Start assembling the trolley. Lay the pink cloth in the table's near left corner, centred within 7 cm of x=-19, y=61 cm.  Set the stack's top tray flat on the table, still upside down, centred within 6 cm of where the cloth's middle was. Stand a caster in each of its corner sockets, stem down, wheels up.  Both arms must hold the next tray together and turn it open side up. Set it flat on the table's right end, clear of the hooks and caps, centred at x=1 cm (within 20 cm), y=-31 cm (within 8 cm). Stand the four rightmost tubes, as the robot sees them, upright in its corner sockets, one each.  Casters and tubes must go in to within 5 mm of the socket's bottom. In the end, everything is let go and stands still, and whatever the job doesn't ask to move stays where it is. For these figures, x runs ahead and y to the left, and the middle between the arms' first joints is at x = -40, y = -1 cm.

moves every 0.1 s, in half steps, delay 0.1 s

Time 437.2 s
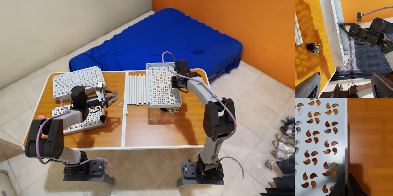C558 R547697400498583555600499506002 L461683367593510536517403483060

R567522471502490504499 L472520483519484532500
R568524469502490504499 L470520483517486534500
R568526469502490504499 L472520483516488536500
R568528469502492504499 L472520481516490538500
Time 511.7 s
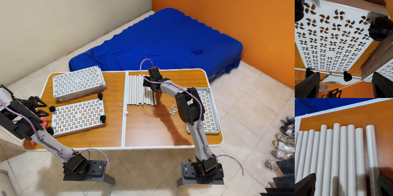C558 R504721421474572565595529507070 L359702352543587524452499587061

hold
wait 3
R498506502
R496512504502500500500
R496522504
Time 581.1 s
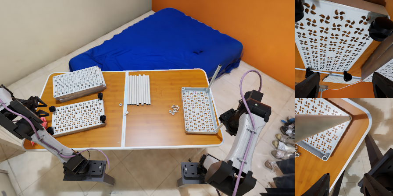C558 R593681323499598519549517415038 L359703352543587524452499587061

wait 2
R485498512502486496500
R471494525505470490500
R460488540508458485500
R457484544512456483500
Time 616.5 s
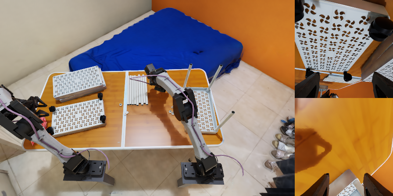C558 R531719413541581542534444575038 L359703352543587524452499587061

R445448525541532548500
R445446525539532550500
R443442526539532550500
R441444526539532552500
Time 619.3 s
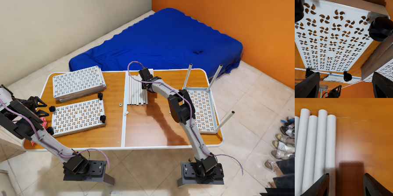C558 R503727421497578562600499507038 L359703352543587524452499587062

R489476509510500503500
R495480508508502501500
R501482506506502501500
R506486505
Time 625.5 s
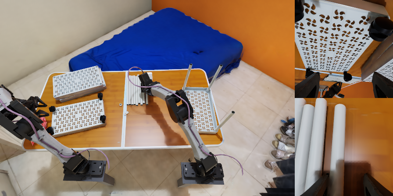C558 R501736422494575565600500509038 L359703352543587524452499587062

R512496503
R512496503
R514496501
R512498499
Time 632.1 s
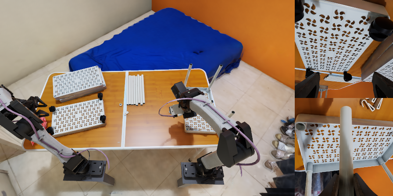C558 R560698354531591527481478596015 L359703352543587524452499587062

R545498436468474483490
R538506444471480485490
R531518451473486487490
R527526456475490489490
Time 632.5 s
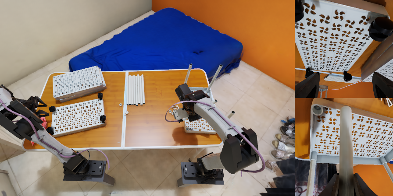C558 R565697349533591525471485595015 L359703352543587524452499587062

R522526462479494492490
R519522468481496492490
R515518471484496494490
R515516473486496495490
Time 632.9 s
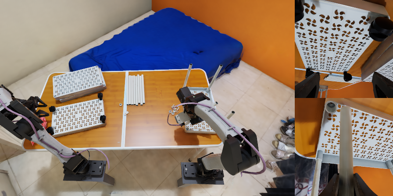C558 R567701346536591520468492594015 L359703352543587524452499587062

R515516473486496495490
R512512477486498495490
R510508481486498497490
R508506481488498497490
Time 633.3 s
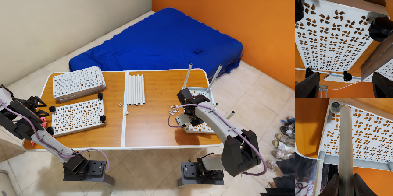C558 R568702344536591520467493594015 L359703352543587524452499587062

R508506481486498497490
R508506481486498497490
R508506481486498497490
R506506481488498497490
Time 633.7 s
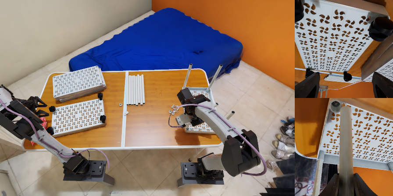C558 R568702344536591520466493594015 L359703352543587524452499587062

R504506484490500497490
R501506488492500499490
R501506492
R498504496
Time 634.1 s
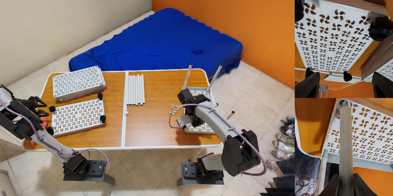C558 R569702342537591517466497594015 L359703352543587524452499587062

R498504498
hold
hold
hold
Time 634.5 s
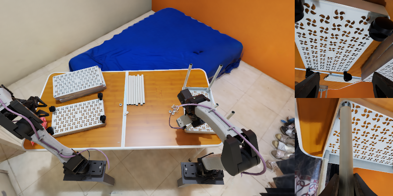C558 R569703342537592515466498594015 L359703352543587524452499587062

hold
R500506502
R502512504
R502514504
R499512508
R497510508
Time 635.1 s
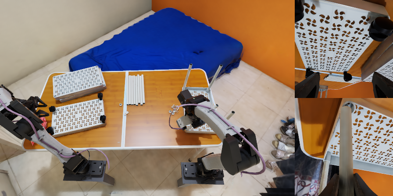C558 R570705341538592514466500594015 L359703352543587524452499587062

R497506510
R497504508
R497500508
R497500508
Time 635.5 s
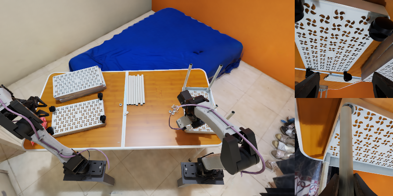C558 R570706342538592514466500594015 L359703352543587524452499587062

R497500506
R499500506
R499500506
hold
hold
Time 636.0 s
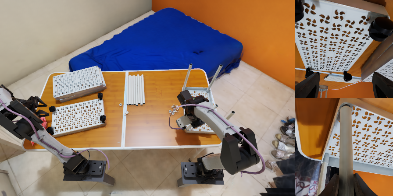C558 R570706342537592515466498594015 L359703352543587524452499587062

hold
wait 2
R500502498
R500506498
R502508498
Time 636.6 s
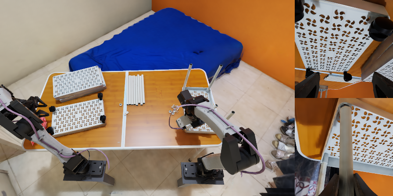C558 R570706342537592515466498594015 L359703352543587524452499587062

R502508500
R502508502
R502506502
R502508500
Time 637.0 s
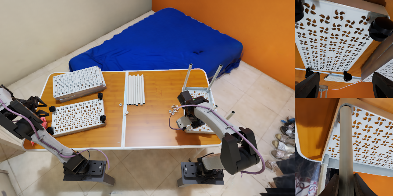C558 R570707342537592515466498594015 L359703352543587524452499587062

R504508498
R504506498
R506506499
R506506499
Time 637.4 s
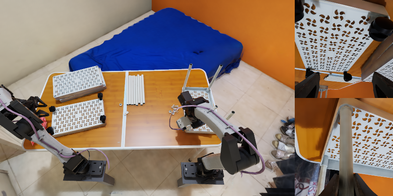C558 R570708342537592515466498594015 L359703352543587524452499587062

R506504497
R506504497
R506504497
R506504497
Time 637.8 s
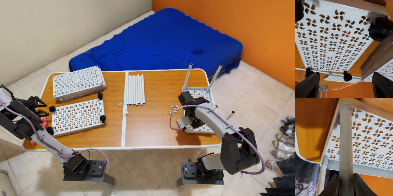C558 R570708343536592515465498594015 L359703352543587524452499587062

R506504497
R506504497
R506504497
R505498492506506484490
R505492490511512471490
R499488488516512457490
R495486487517512451490
R491488487519512450490
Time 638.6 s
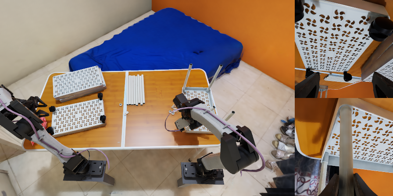C558 R569707342543588518466497594015 L359703352543587524452499587062

R489490487519512452490
R487494487517508455490
R487496489516508463490
R489494491513506471490
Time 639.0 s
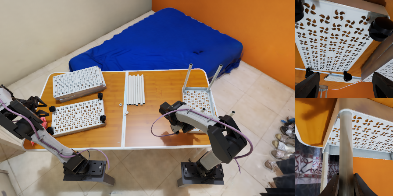C558 R564708340564573524466499594015 L359703352543587524452499587062

R490492495510504481490
R492490499505500486490
R492490503503498490490
R492494503503496492490
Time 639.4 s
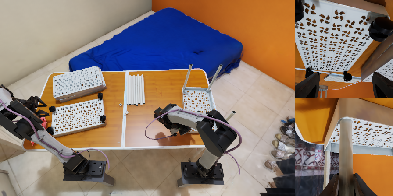C558 R562710339570567525467499595015 L359703352543587524452499587062

R494498503503496494490
R496502502
R498504502
R498504502
R498504502
R496504502
R496504500
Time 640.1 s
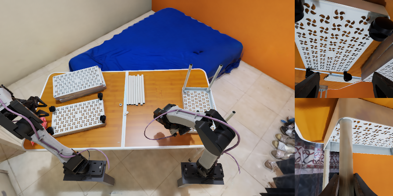C558 R562710339571566526466500594015 L359703352543587524452499587062

R498504500
R498504500
R500504500
R500504500
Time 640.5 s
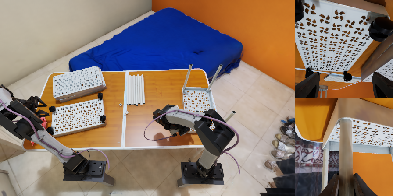C558 R561710339571565527465500594015 L359703352543587524452499587062

R498502500500502500524
R498500500500502500524
R496498500500502500520
R496492496
R481486488
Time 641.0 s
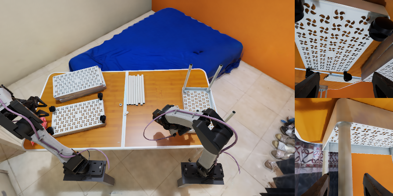C558 R561711339572564527466499594038 L359703352543587524452499587062

R466484480
R457480469
R463476464
R476474459496504498500
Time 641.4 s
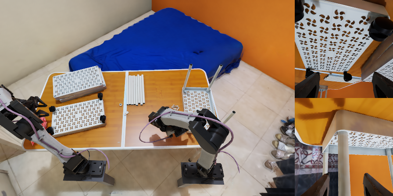C558 R555711338570565529464497593038 L359703352543587524452499587062

R484474462494504497500
R493478473494504495500
R484470478494504495500
R476460479494504495500
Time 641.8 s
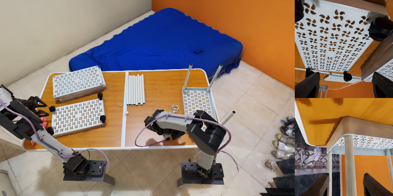C558 R552710334570565529464497593038 L359703352543587524452499587062

R478462482496502498500
R494468483494502495500
R508476485493504493500
R509478489495502493500
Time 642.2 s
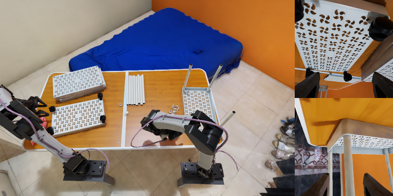C558 R548708332570566529465497594038 L359703352543587524452499587062

R507480491494502495500
R505480492494502495500
R505482494
R504486496
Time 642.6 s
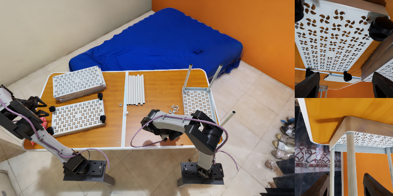C558 R548707332571565527466498594038 L359703352543587524452499587062

R504492496
R502496498
hold
hold
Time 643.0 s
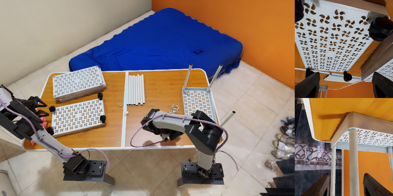C558 R549705331572564526466501594038 L359703352543587524452499587062

hold
hold
hold
hold
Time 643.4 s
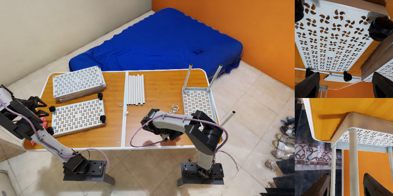C558 R549705331572564525466501594038 L359703352543587524452499587062

hold
hold
hold
hold
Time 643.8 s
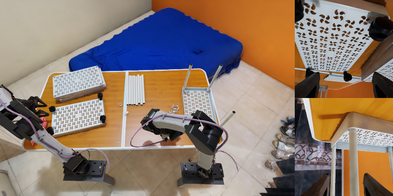C558 R549705331572564525466501594038 L359703352543587524452499587062

hold
hold
hold
hold
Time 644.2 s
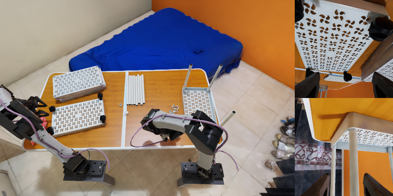C558 R549705331572564525466501594038 L359703352543587524452499587062

done
